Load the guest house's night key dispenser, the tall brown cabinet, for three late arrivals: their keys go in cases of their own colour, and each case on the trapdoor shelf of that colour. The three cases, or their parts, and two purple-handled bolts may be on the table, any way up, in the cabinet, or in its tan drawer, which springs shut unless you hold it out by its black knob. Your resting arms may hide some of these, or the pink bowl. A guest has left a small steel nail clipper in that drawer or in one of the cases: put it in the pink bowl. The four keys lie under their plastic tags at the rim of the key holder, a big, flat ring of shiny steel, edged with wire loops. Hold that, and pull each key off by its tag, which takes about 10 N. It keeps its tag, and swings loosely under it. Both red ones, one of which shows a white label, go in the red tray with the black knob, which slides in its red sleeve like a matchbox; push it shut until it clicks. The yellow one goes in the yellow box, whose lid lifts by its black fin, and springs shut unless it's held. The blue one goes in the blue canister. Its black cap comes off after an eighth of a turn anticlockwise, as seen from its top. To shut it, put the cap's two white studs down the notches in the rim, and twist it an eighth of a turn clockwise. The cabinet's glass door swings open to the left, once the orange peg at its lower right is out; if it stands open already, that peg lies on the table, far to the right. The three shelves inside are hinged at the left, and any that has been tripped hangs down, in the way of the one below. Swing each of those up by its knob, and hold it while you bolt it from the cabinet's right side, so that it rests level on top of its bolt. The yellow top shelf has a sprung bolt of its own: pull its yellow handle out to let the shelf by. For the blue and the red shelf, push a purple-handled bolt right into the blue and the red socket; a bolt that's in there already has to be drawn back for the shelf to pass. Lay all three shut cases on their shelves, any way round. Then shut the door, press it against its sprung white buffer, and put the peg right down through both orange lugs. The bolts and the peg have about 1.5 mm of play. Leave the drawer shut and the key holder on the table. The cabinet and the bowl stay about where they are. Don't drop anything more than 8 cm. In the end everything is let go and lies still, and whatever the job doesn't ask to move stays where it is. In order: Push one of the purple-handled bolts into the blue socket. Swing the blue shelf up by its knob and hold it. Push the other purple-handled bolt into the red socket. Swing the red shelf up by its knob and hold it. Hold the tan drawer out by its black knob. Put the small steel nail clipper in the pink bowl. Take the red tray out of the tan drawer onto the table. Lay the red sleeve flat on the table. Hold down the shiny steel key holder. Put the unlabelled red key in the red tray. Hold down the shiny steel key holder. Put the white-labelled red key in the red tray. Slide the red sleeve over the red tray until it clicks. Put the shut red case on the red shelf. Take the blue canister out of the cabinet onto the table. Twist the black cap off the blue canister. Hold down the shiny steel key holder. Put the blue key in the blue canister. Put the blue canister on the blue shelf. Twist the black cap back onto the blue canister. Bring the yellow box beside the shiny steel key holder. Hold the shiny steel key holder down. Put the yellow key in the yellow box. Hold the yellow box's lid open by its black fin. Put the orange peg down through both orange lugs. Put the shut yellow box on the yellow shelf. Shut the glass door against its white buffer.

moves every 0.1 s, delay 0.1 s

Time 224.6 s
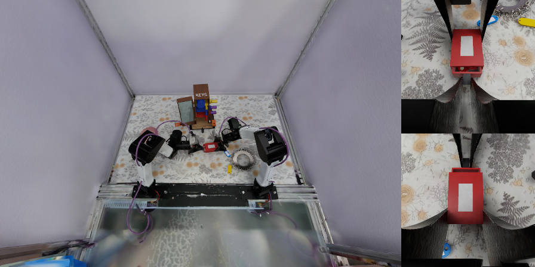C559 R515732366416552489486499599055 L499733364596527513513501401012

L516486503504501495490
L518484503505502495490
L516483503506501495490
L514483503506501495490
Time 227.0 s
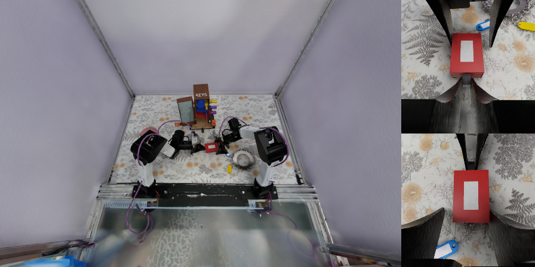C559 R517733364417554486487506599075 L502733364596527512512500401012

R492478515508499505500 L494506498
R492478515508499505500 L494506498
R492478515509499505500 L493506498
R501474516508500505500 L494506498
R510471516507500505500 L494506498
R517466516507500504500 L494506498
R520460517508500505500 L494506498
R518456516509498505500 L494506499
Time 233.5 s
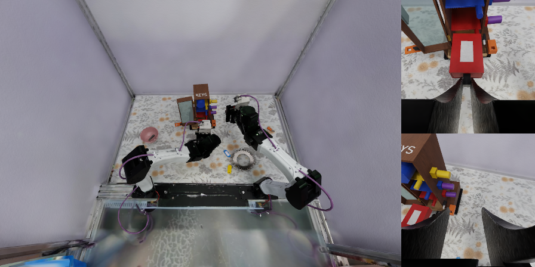C559 R537665390478522595597500523058 L499697373498529596600503502012

L498488504504496498490
L498488504504496498490
L498488504504496498490
L498488504504496498490
L498488505504496498490
L498489504504496498490
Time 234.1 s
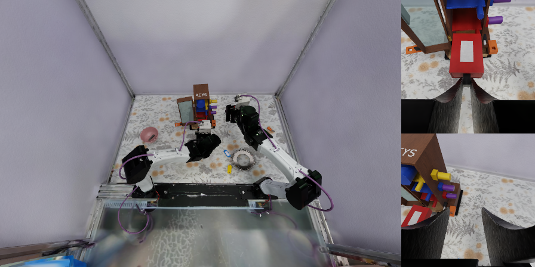C559 R537664390477521595597500523058 L499696374497528596600503502012

L499491504503497498490
L499494503502498498490
L500495502502498498490
L500495502502498498490
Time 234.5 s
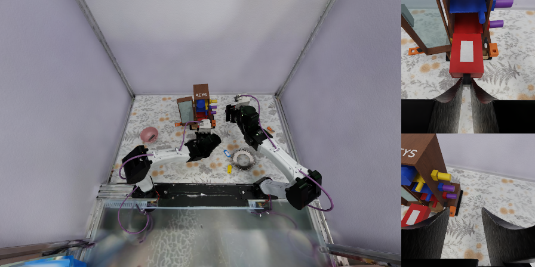C559 R537664390477521595597500523058 L498695374495527596600503504012

L500495502502498498490
L501495502502499498490
L501495502502499498490
L501495502
L501496502
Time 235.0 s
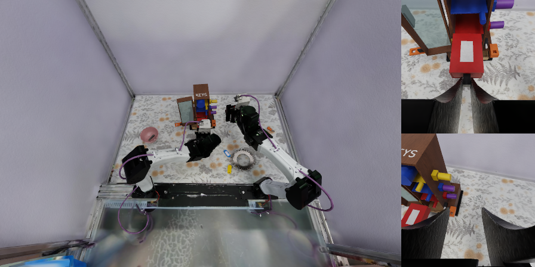C559 R536664390477521595597500523058 L498695374495526596600503505012

L501496502
L501496502
L501496502
L501496502
L501497501
L501497501
L501497501
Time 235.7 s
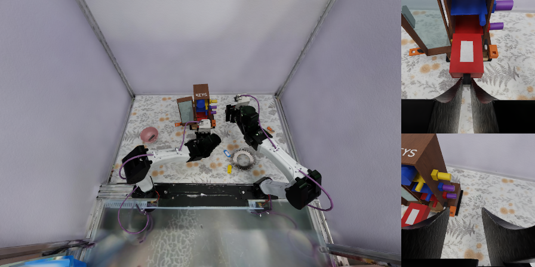C559 R536664390477521595597500523058 L498694374495525597600502505012

L501496503
L501494504
L501494504
L502495503
L502497502
L502498501
L502498501
L502498501
L502498501
L502498501
L502498501
L501498501
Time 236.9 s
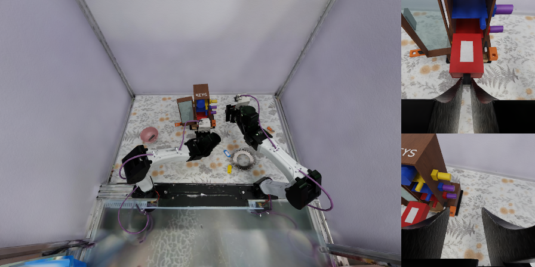C559 R536664390477521595597500523058 L498693375494525597600501506012

hold
hold
hold
L500500503
L500500506
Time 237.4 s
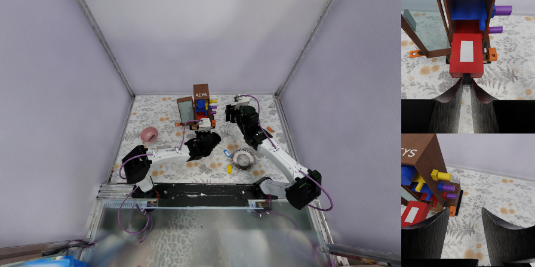C559 R536664390477521595597500523058 L498693375494525597600501506012

L500500509
L501501510
L503501509
L505501508
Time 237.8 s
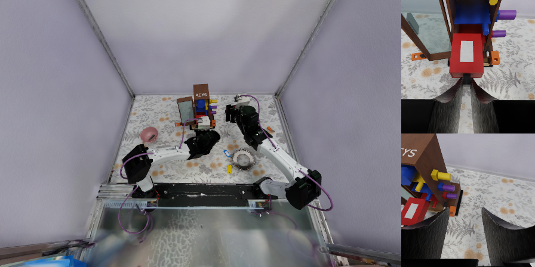C559 R536664390477521595597500523058 L497693378492524597600502508012

L506501508498503499490
L506501508498504499490
L505502508498504499490
L505502508498504499490
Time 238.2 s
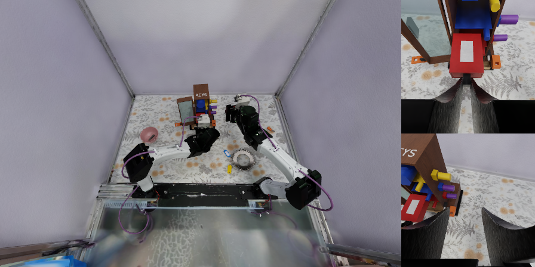C559 R536664390477521595597500523058 L497692381491524597600502509012

L506503508498504499490
L507503508498504499490
L507503510499503499490
L500500500500500500490
